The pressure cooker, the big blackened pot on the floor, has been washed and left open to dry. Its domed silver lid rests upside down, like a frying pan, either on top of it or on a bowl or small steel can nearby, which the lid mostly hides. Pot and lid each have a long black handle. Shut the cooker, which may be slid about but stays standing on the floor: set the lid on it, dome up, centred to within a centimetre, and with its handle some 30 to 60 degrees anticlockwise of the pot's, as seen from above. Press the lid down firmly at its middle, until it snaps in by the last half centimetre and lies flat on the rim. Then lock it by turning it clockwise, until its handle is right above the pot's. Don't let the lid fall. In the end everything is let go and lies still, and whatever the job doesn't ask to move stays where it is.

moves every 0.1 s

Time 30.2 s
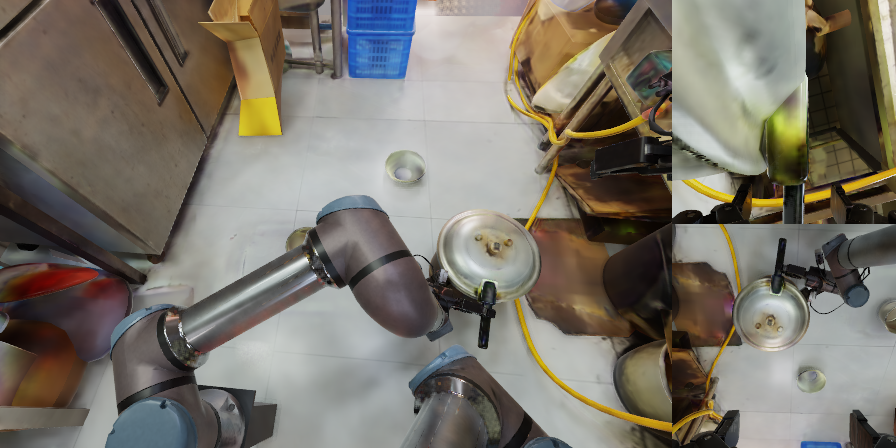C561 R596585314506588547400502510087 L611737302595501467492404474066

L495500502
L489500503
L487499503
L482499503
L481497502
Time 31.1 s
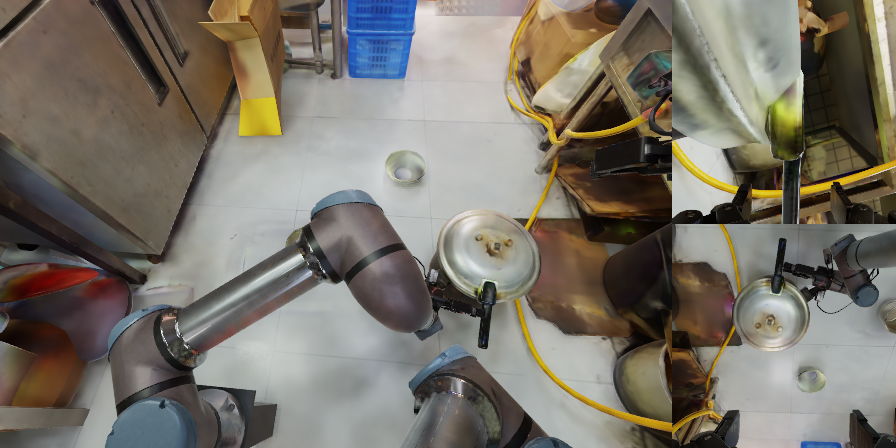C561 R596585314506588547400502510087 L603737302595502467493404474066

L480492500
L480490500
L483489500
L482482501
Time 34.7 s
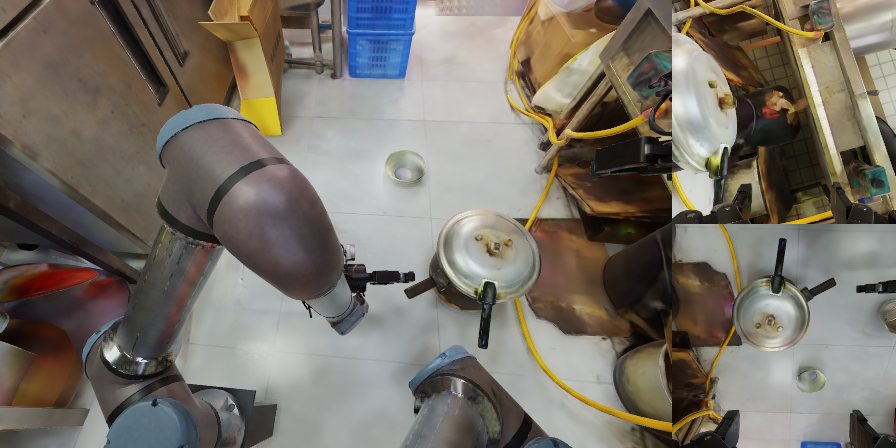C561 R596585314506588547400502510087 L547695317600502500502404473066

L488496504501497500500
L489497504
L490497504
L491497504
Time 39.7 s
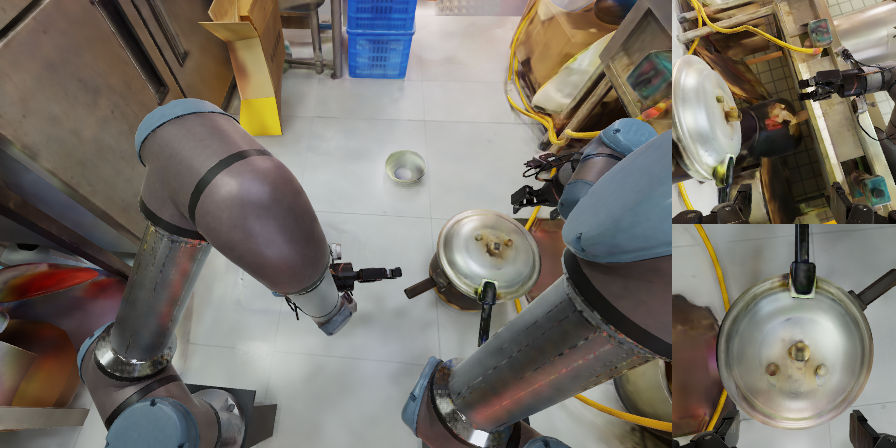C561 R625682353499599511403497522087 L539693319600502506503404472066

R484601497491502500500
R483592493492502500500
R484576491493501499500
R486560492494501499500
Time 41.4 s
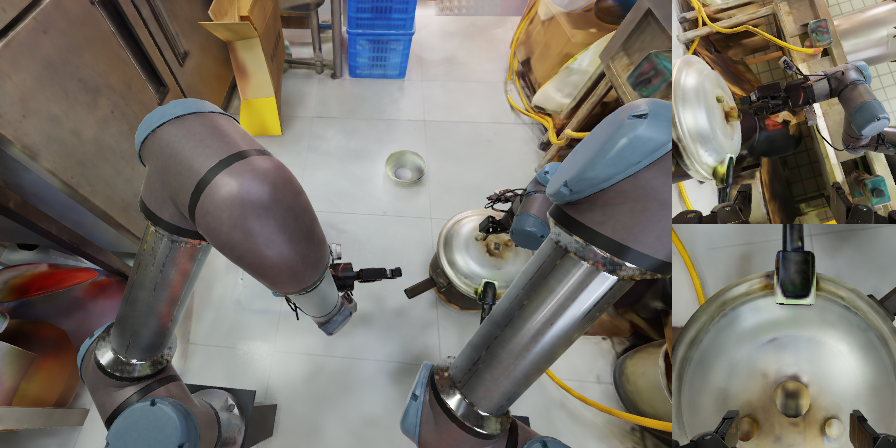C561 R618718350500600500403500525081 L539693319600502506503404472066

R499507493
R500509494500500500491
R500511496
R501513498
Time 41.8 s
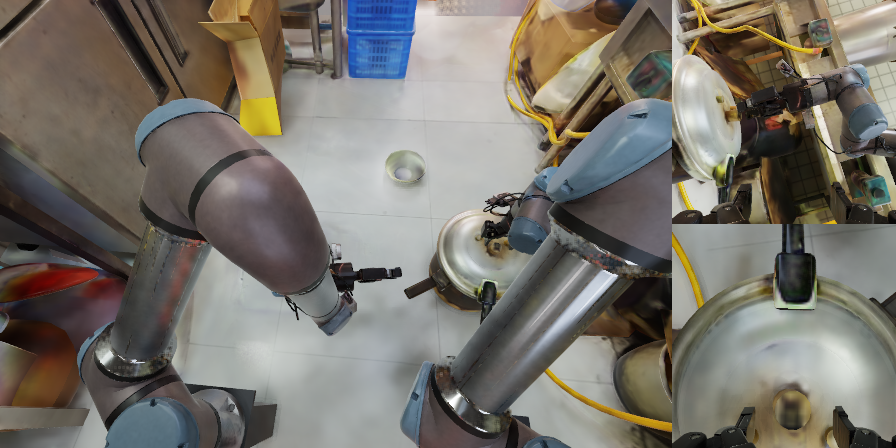C561 R618720349500600500403500525065 L539693319600502506503404472066

R501515499
R501512500
R501512500
R501513500
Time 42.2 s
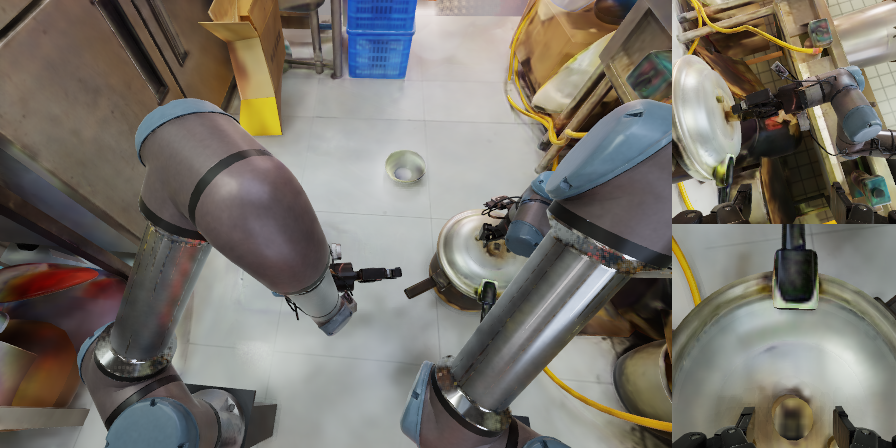C561 R618723349500600500403500525065 L539693319600502506503404472066

R501510501
R501510501
R502511501
R501510501
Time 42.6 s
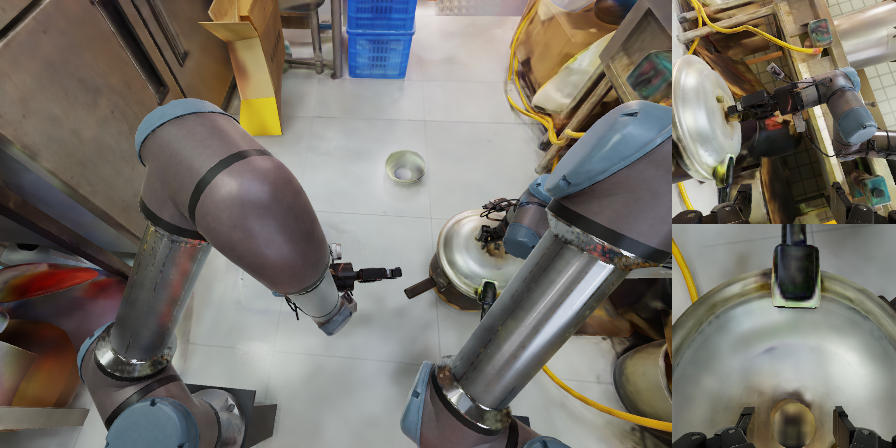C561 R618726348500600500403500525065 L539693319600502506503404472066

R502510501
R501508501
R501507501
R501506501
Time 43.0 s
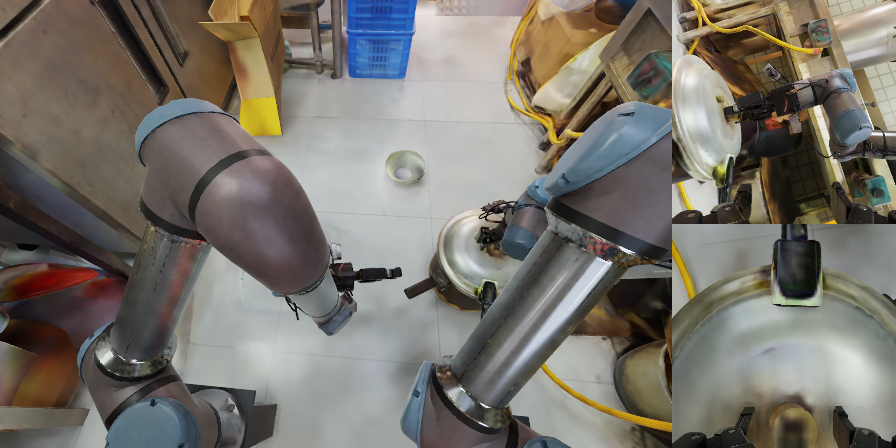C561 R618728348500600500403500525065 L539693319600502506503404472066

R502505501
R502505501
R502504501
R502504501
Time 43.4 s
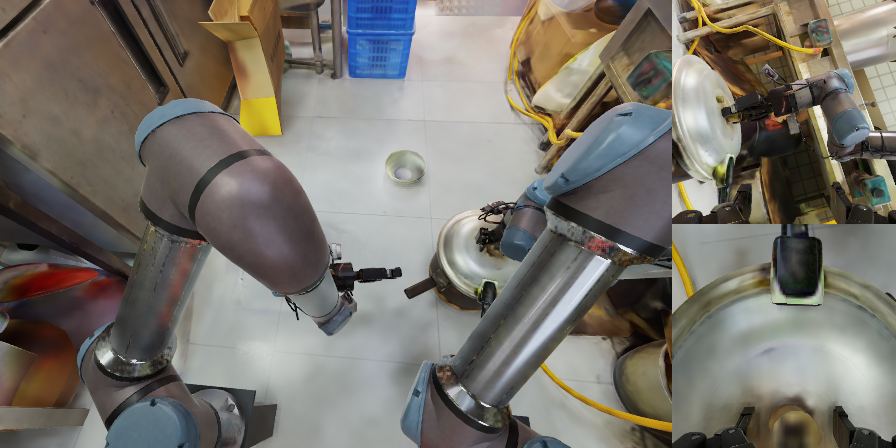C561 R618730349500600500403500525065 L539693319600502506503404472066

R501503501
R501503501
R501503501
R501502501
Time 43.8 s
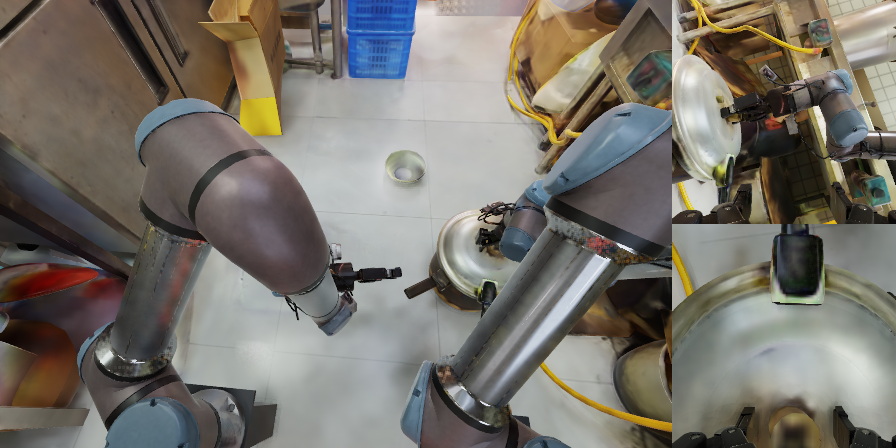C561 R618730348500600500403500525065 L539693319600502506503404472066

R501502501
R501502501
R501502501
R501503500
R501503500
R501503500
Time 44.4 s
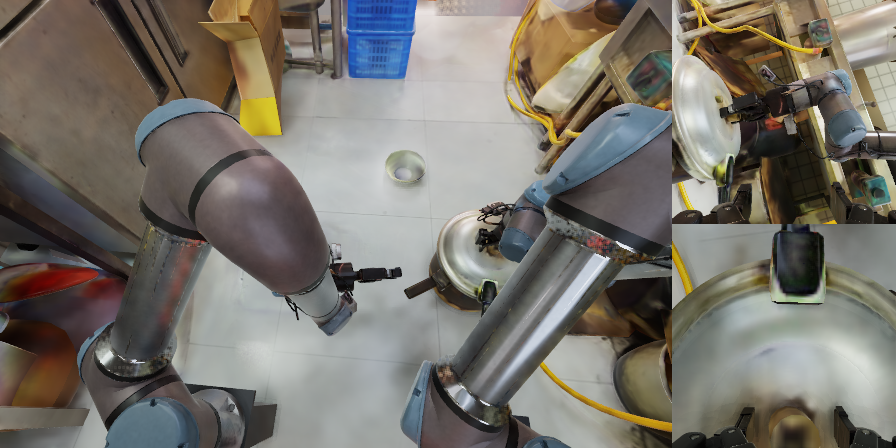C561 R618731349500600500403500525065 L539693319600502506503404472066

R501503500
R501502500
R501502501
R501502501
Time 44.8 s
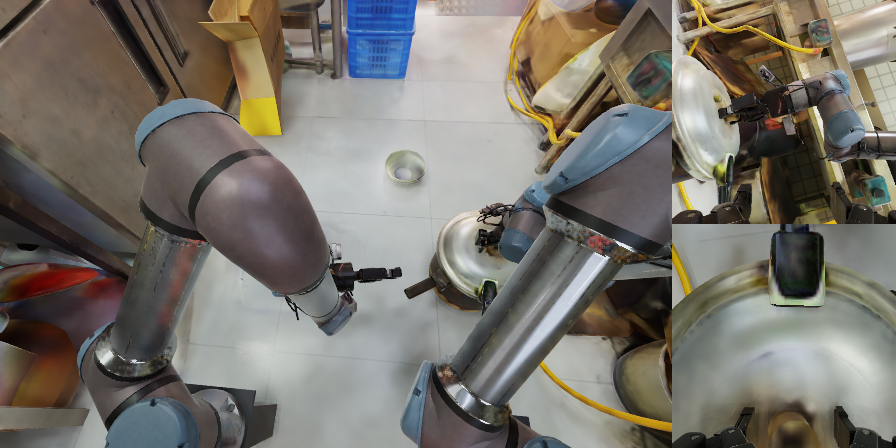C561 R618732349500600500403500525065 L539693319600502506503404472066

R501502501
R501503500
R500500500
hold
R500499500
R500498499
R500497499
R500496499
R500496499
R500484500
R500472500
R500457500
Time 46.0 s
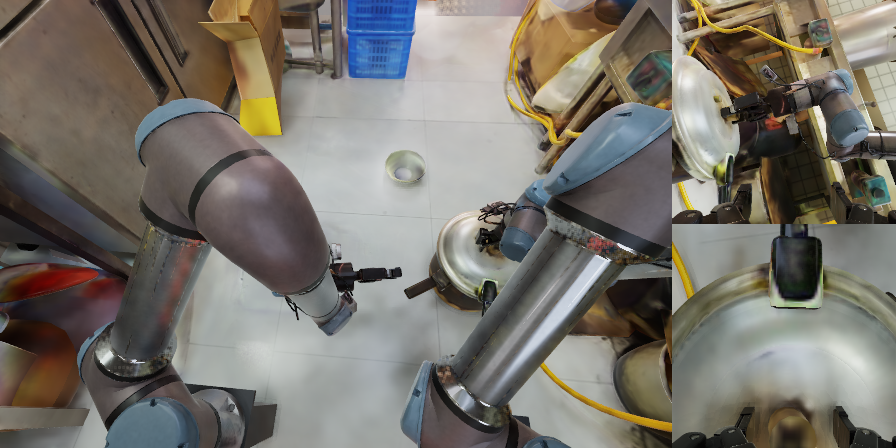C561 R618729348500600500403500525065 L539693319600502506503404472066

R500446500
R500455500
R500467500
R500480500
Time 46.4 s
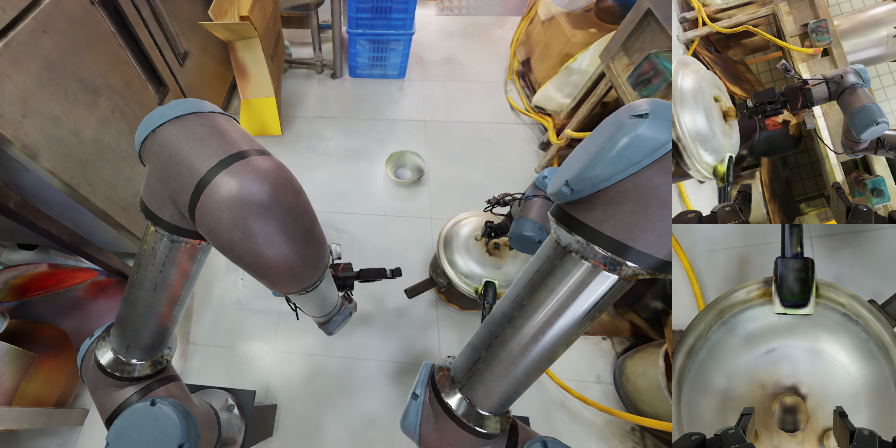C561 R618718349500600500403500525065 L539693319600502506503404472066

R500489500
R500495500
hold
R500502500
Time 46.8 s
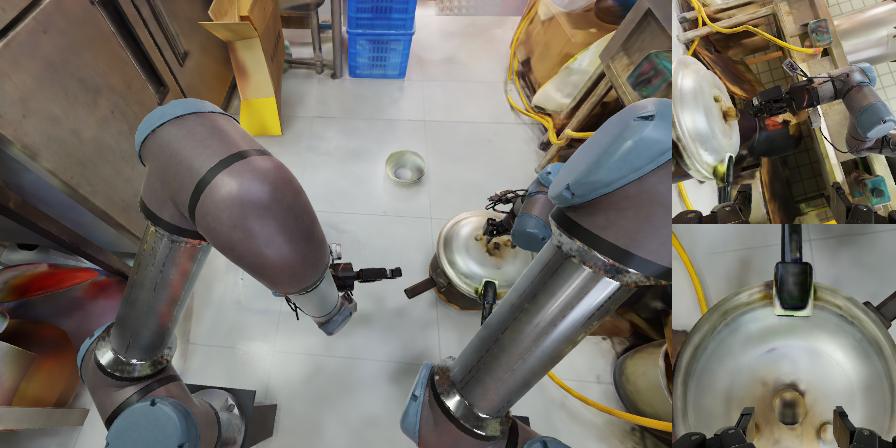C561 R618716349500600500403500525065 L539693319600502506503404472066

R500503500
R500504500
R500504500
R500504500
R500502500
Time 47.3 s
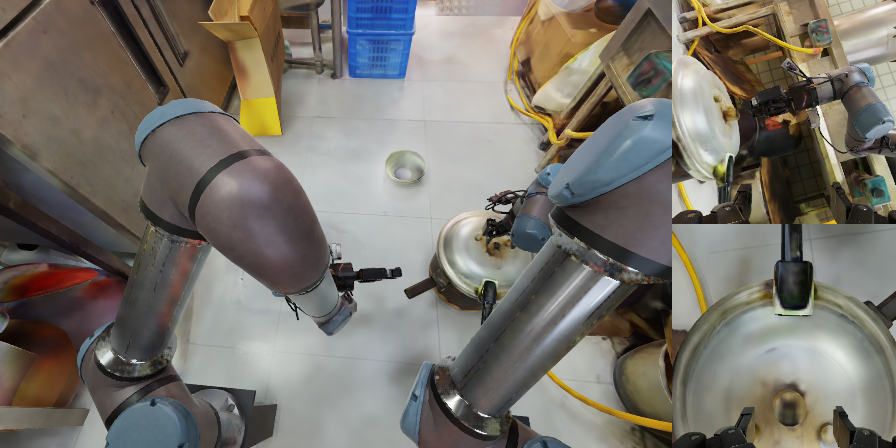C561 R618716349500600500403500525065 L539693319600502506503404472066

hold
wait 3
R498505484497500500500
R492519442489501502500
R481534389479501504500
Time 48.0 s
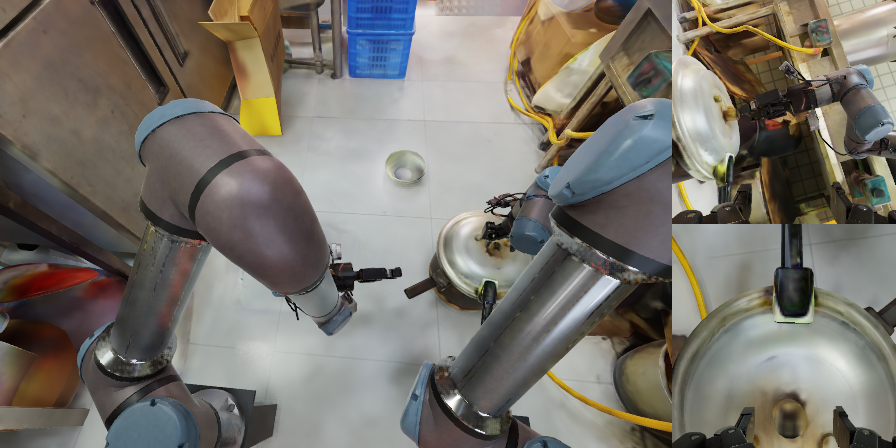C561 R617719344500600497403501525065 L539693319600502506503404472066

R482531396480501504500
R470533363474500506500
R475522395480500505500
R468519382478499507500
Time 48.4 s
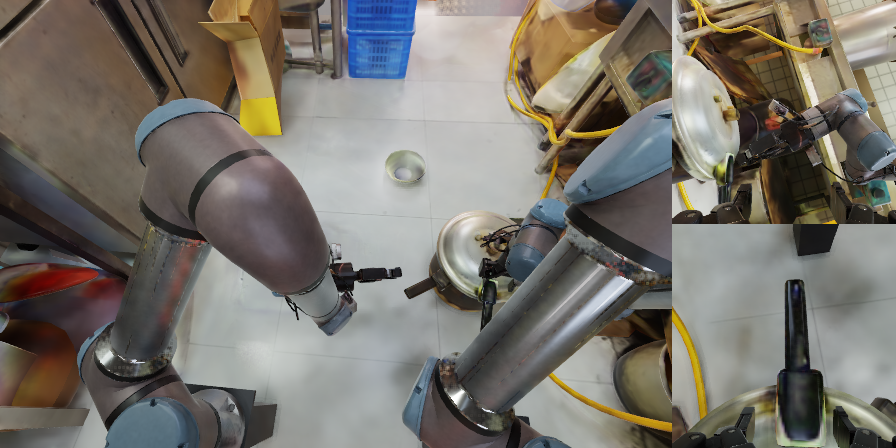C561 R611726315495597478403501525065 L539693319600502506503404472066

R469512397480499506500
R475508422485499505500
R483504449490500503500
R490501472495500502500
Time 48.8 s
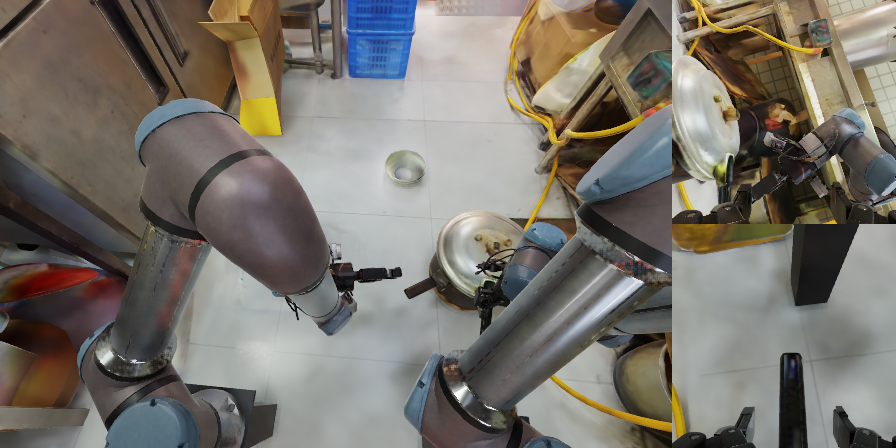C561 R605729296491593465403500525065 L539693319600502506503404472066

R495500486
R498500493
R499500497
hold
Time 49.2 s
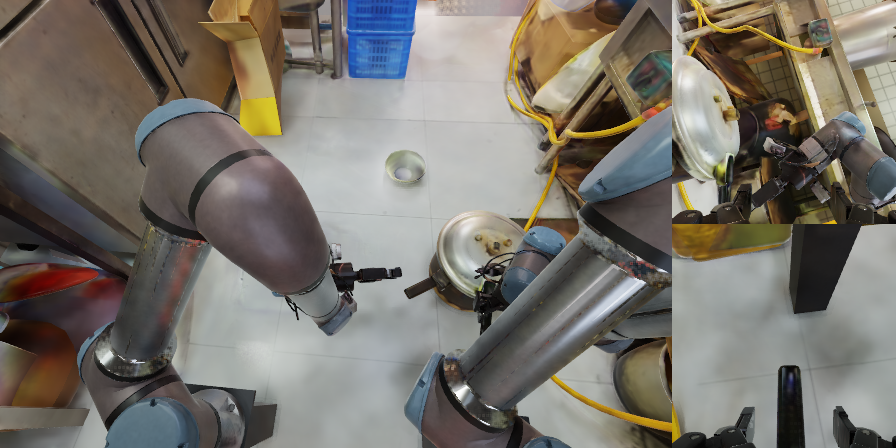C561 R604729293491593464403500525065 L539693319600502506503404472066

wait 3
R501512501
R501537501
R501550500
R500545500
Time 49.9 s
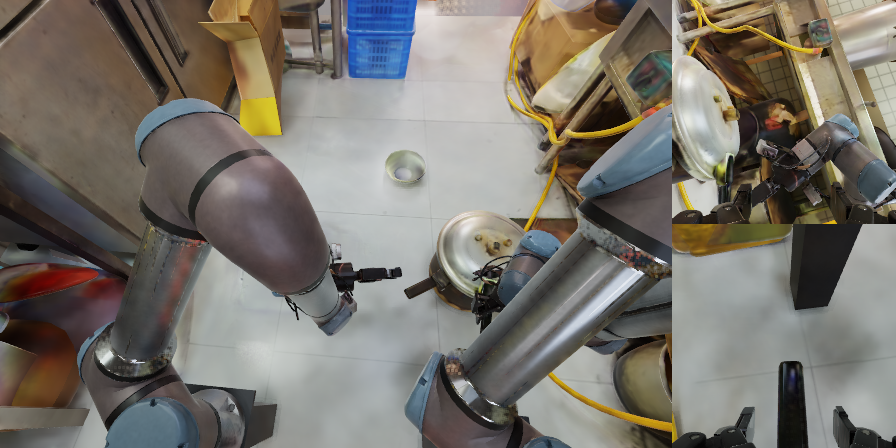C561 R604735293491593464403500525065 L539693319600502506503404472066

R500533499
R500519499
R500510499
R500505500
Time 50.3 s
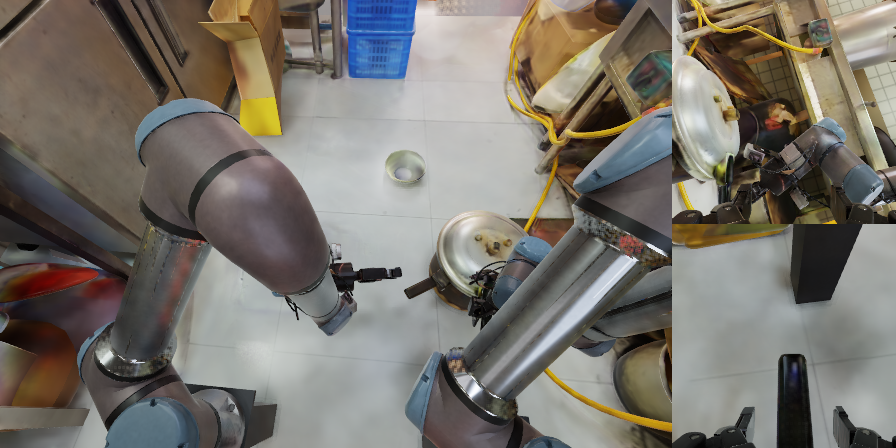C561 R604741293491593464403500525065 L539693319600502506503404472066

R500502500
hold
hold
hold
hold
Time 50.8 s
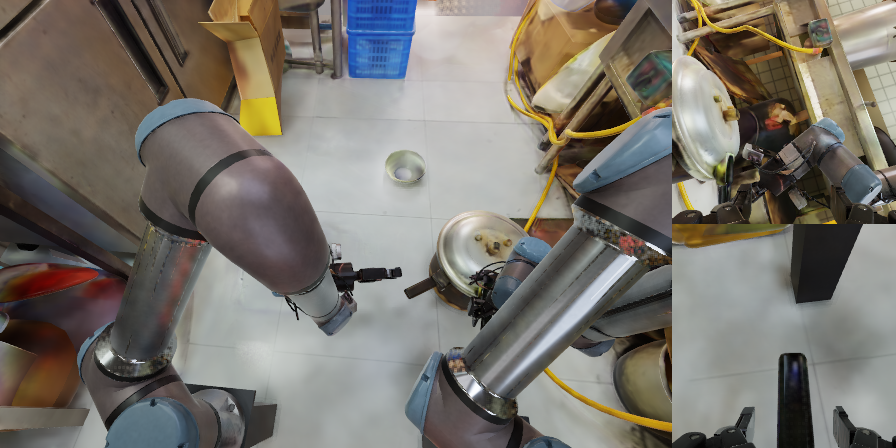C561 R604742293491593464403500525065 L539693319600502506503404472066

R499500500500499500477
R499500500500499500477
R500500500500499500477
hold
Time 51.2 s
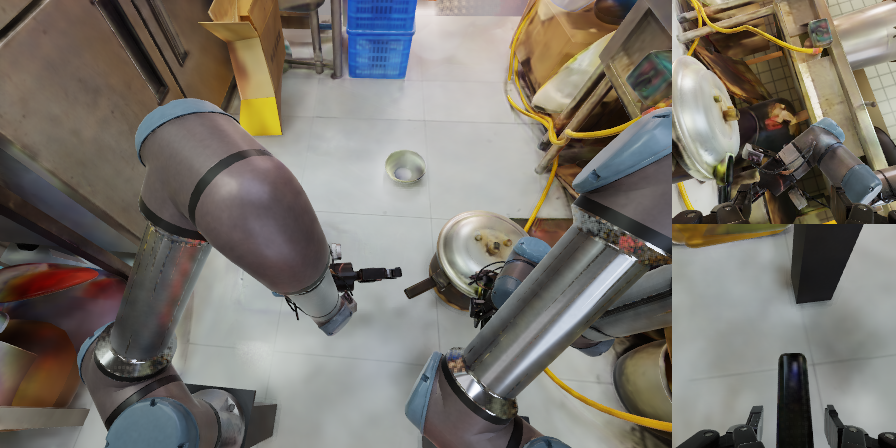C561 R604742293491593464403500524047 L539693319600502506503404472066

R500500500500500500490
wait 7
R494500502500503500500
R488500504500505500500
R483500505500508500500
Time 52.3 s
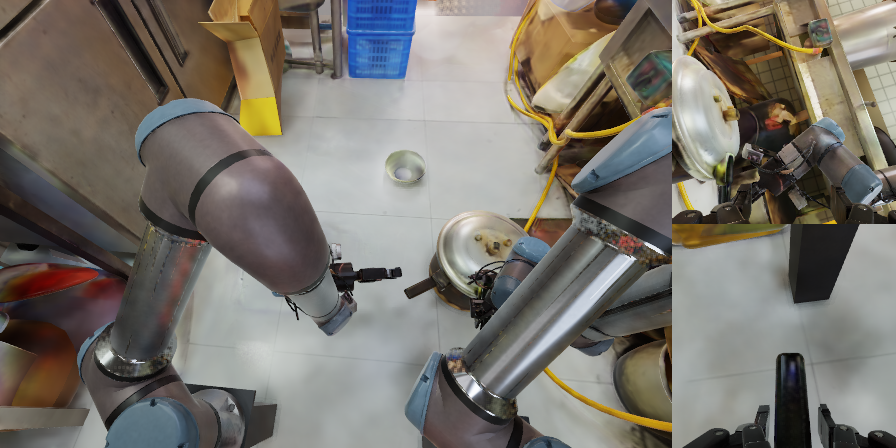C561 R603742293490593464404500526042 L539693319600502506503404472066

R479500506500510500500
R477499507500511500500
R480499506500510500500
R480499507500510500500
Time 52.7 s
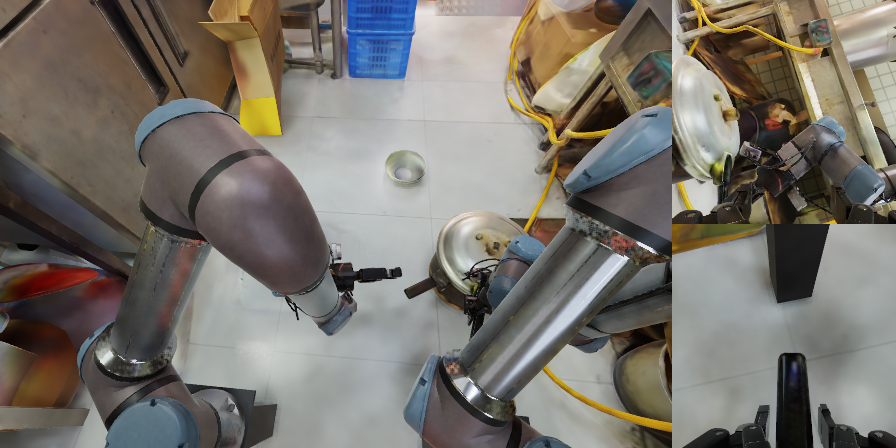C561 R598742295487593465406500534042 L539693319600502506503404472066

R480499508500510500500
R479500509500510500500
R478500510500511500500
R478500511500511500500
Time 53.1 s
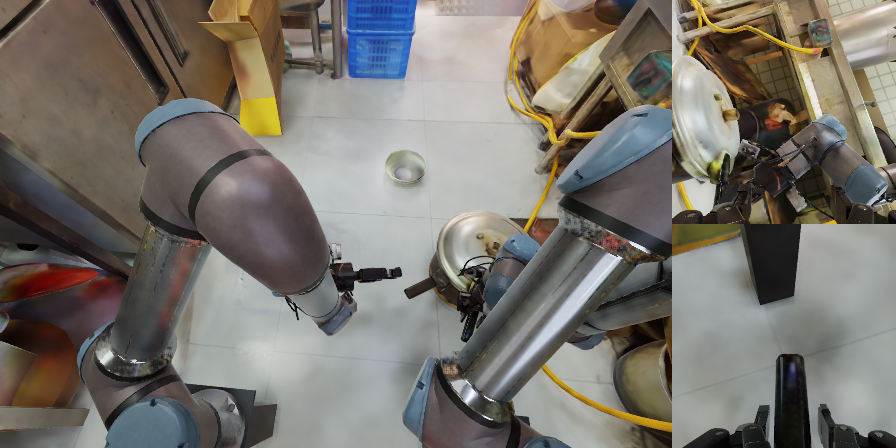C561 R593742297484593466409500543042 L539693319600502506503404472066

R481500510500510500500
R481499511500510500500
R481499512500510500500
R481499513500511500500
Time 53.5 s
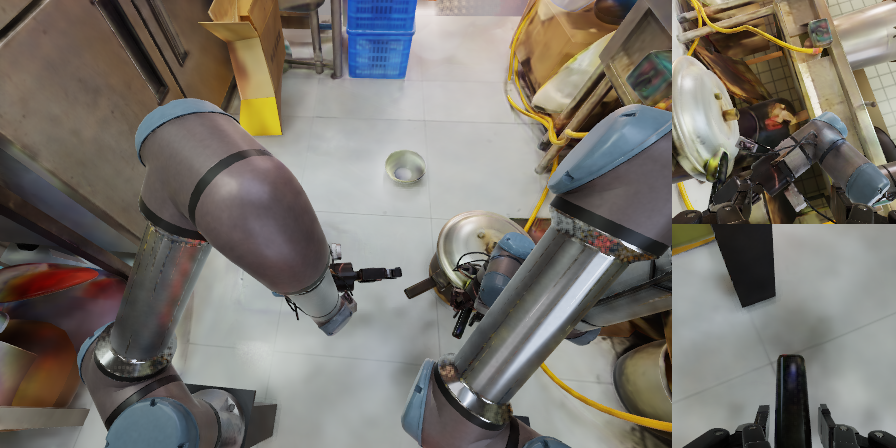C561 R588742299481593467414500550042 L539693319600502506503404472066

R480499514500511500500
R480500514500511500500
R483500512500510500500
R483500513500510500500
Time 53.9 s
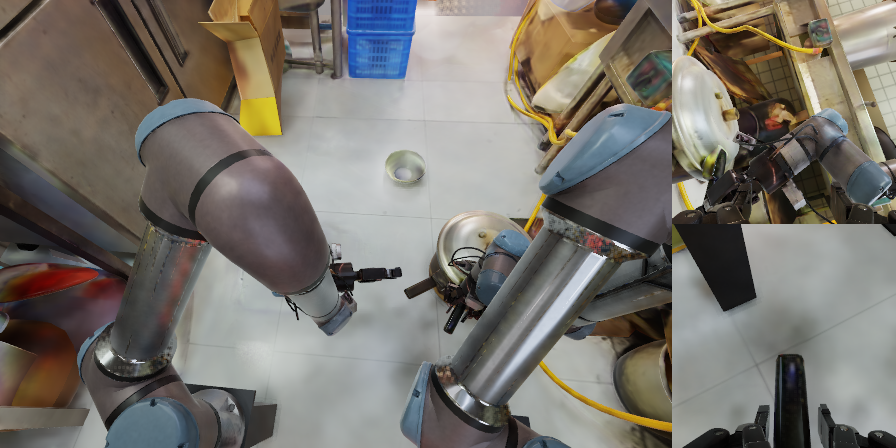C561 R583742302478593469419500558042 L539693319600502506503404472066

R483500513500510500500
R482500515500511500500
R481500516500511500500
R481500516500511500500
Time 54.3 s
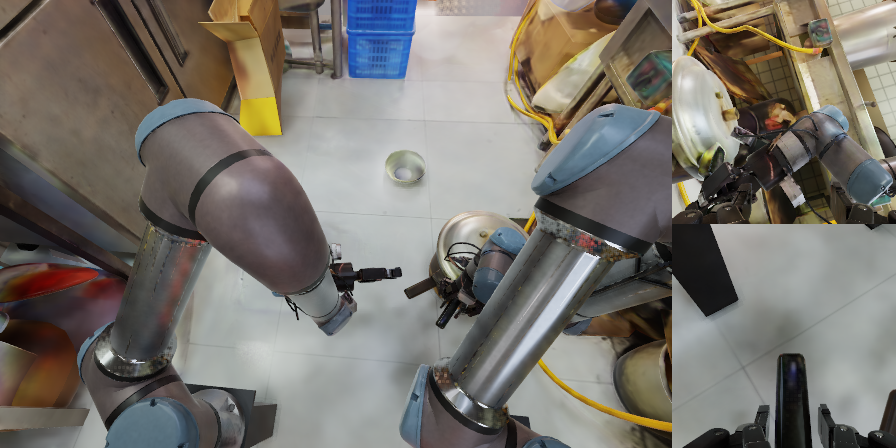C561 R579741306475593471424500565042 L539693319600502506503404472066

R484500514500510500500
R484500514500510500500
R484500515500510500500
R484500516500511500500
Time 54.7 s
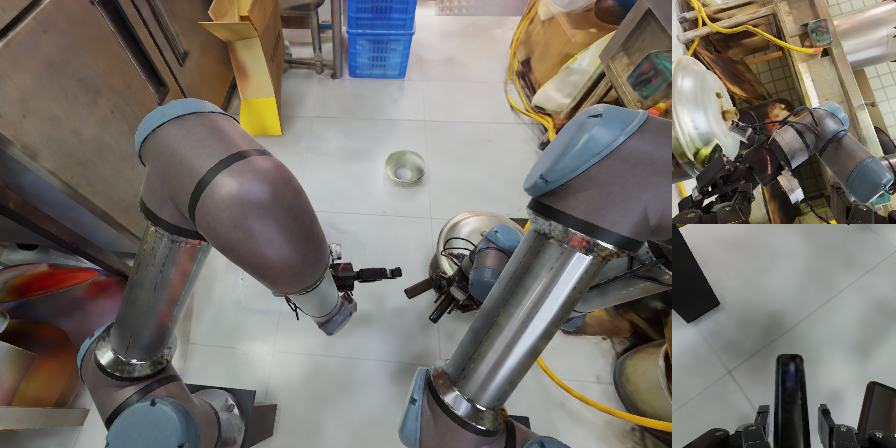C561 R575741309473593474430500571042 L539693319600502506503404472066

R483500518500511500500
R483500518500511500500
R486500516500510500500
R486500517500510500500
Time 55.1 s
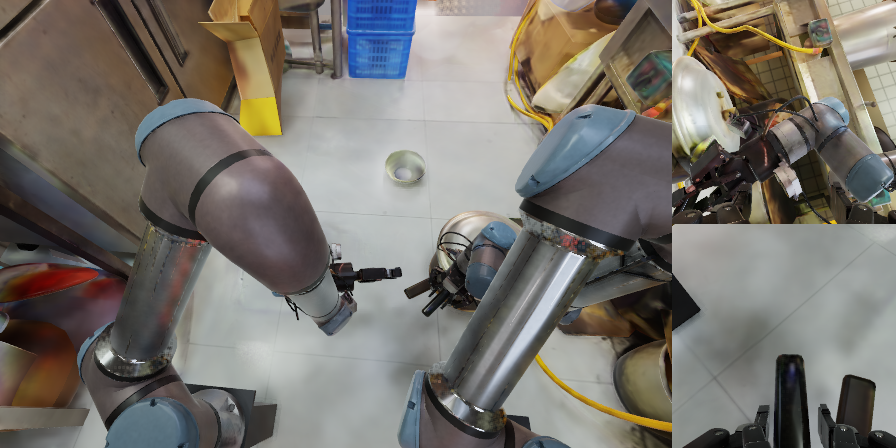C561 R572741313471593476436500577042 L539693319600502506503404472066

R487501517500510500500
R487501518500510500500
R487501518500510500500
R488500518500510500500
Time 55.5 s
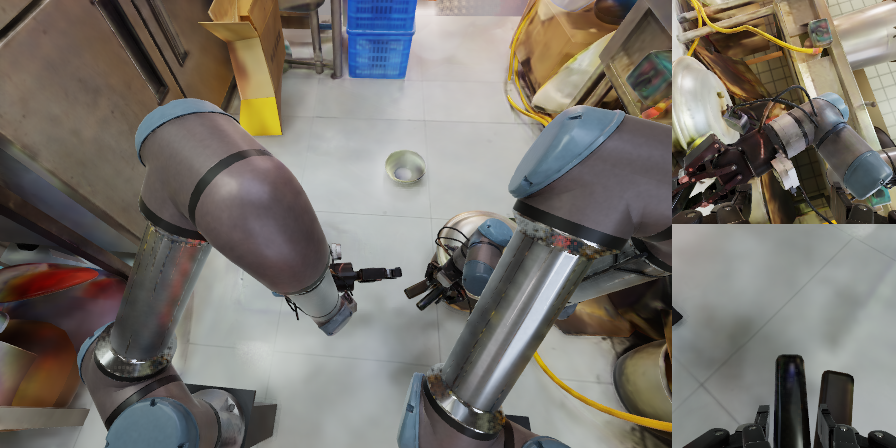C561 R569741317469593478443500582042 L539693319600502506503404472066

R489500517500509500500
R491500514500508500500
R492500513500507500500
R493500512500506500500
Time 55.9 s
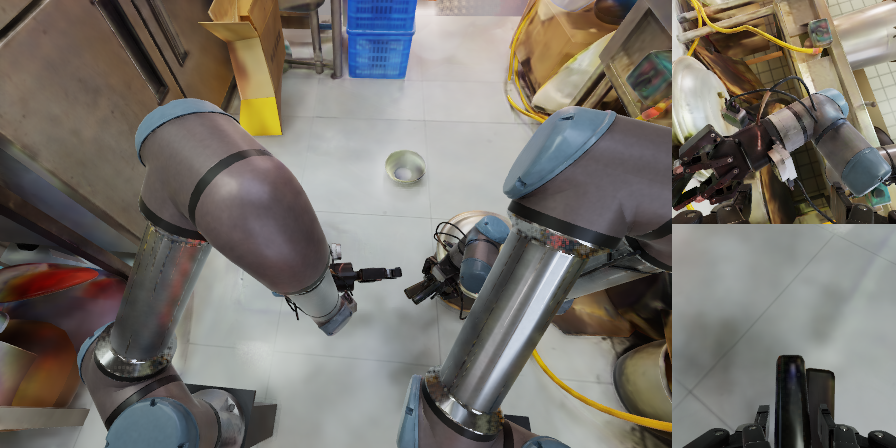C561 R566741321467593481450500586042 L539693319600502506503404472066

R494500512500506500500
R494501511500505500500
R495501510500505500500
R495501509500504500500
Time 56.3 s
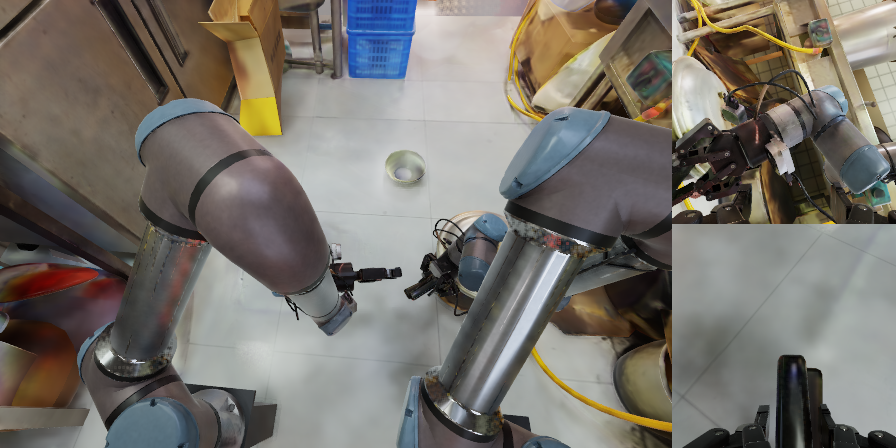C561 R565741324467593482454500589042 L539693319600502506503404472066

R496500508500504500500
R496500508500503500500
R497500507500503500500
R497500506
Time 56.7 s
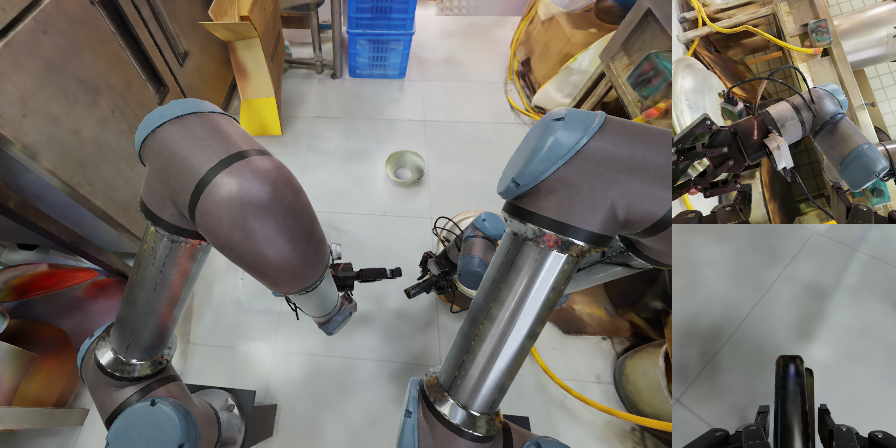C561 R564741325466593483456500590042 L539693319600502506503404472066

R497500506500503500500
R498501505
R498501505
R498501504500502500500
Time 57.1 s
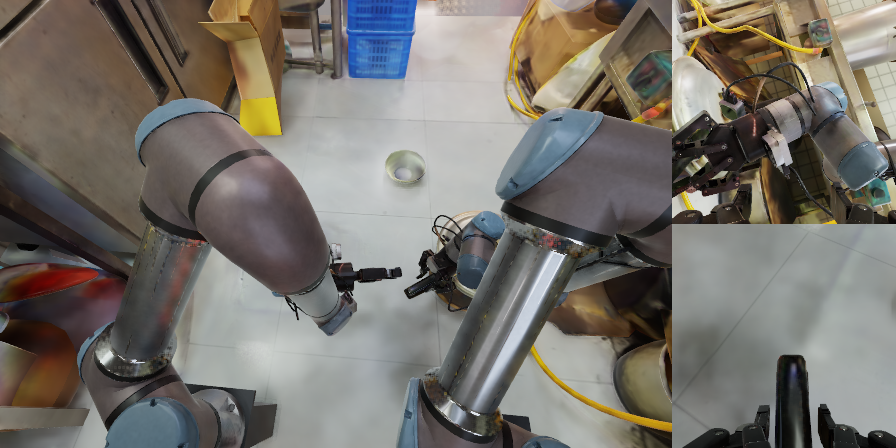C561 R563741327466593484458500591042 L539693319600502506503404472066

R498500504
R498500504500502500500
R498500504
R498500504500502500500
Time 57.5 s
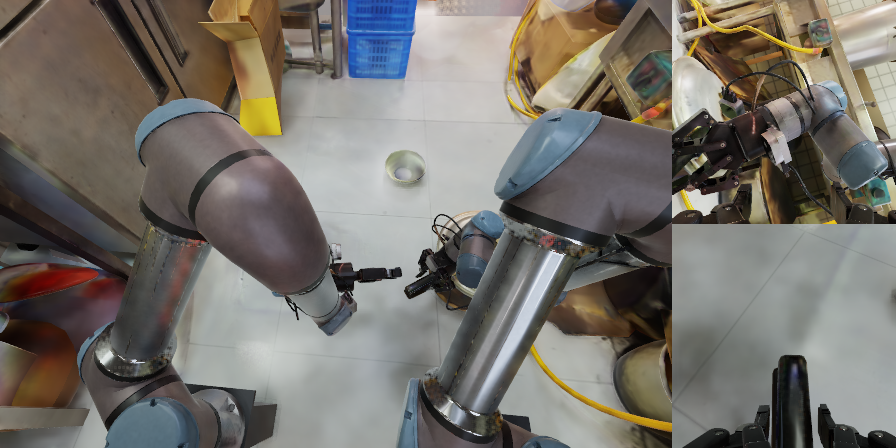C561 R563741328465593485460500592042 L539693319600502506503404472066

R498500504
R498501505500502500500
R498501505
R498501504
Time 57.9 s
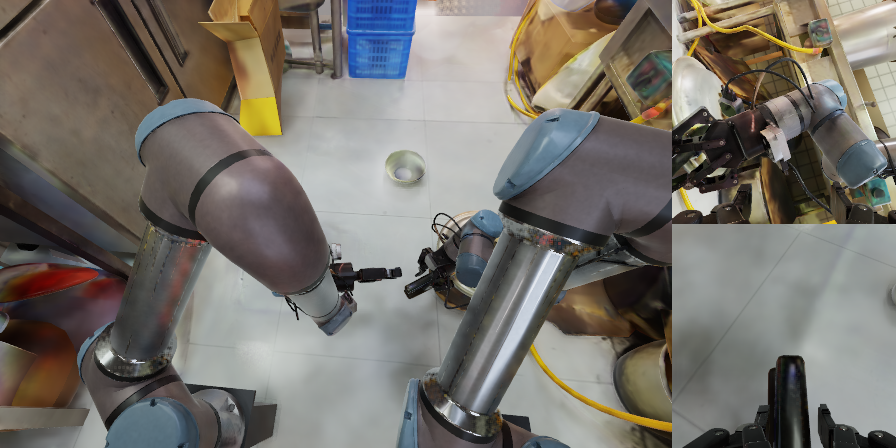C561 R563741329465593485461500592042 L539693319600502506503404472066

R499500503
hold
hold
hold
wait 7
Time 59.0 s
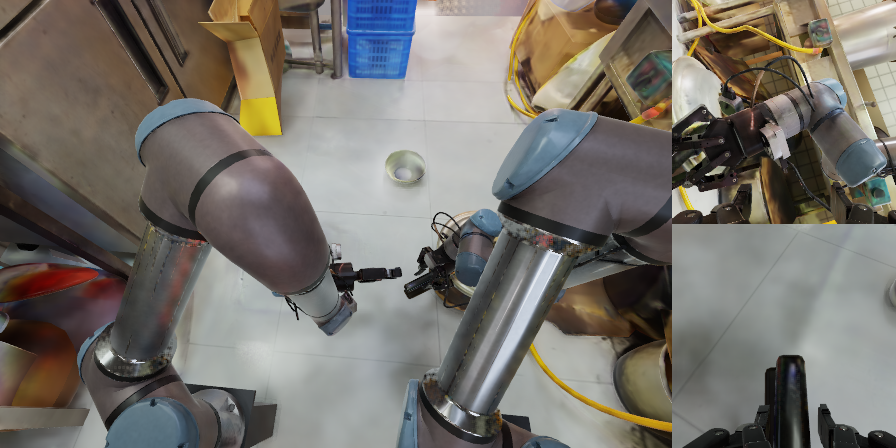C561 R562741329465593485462500592042 L539693319600502506503404472066

R500500499500501500523
R500500499500501500523
R500500500500501500523
R500500500500501500523
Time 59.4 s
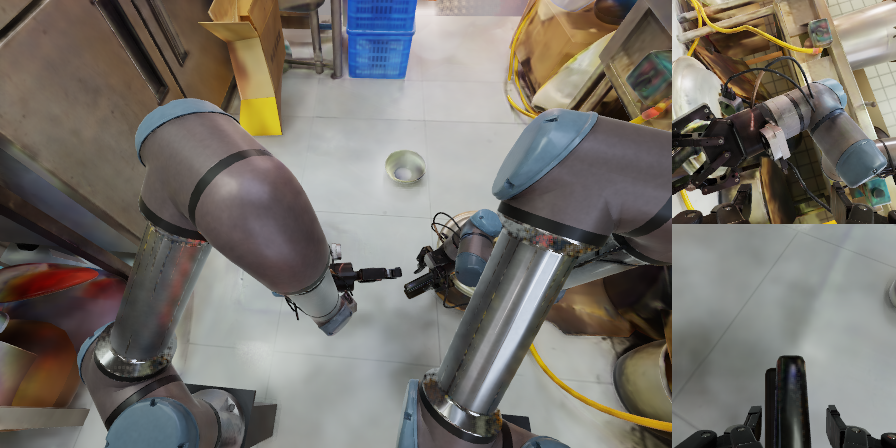C561 R562741329465593485462500593060 L539693319600502506503404472066

R500500500500500500510
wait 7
R500493500
R500485500
R500470501
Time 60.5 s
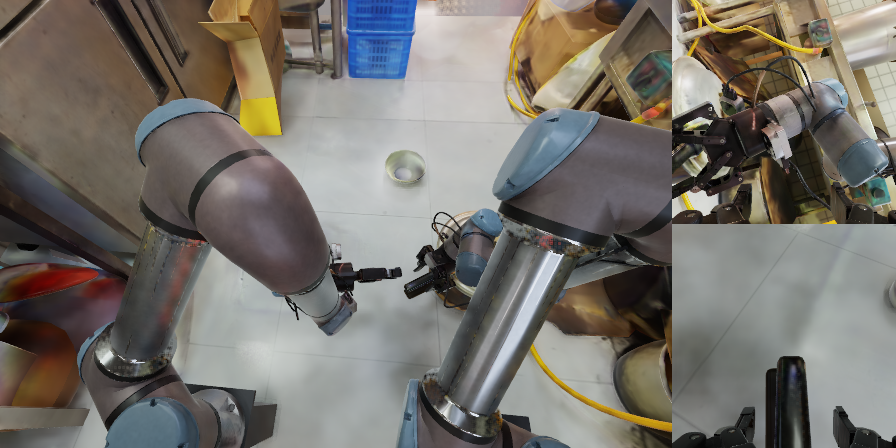C561 R562740329465593485462500593065 L539693319600502506503404472066

R500458500
R500447500
R500440500
R500436500
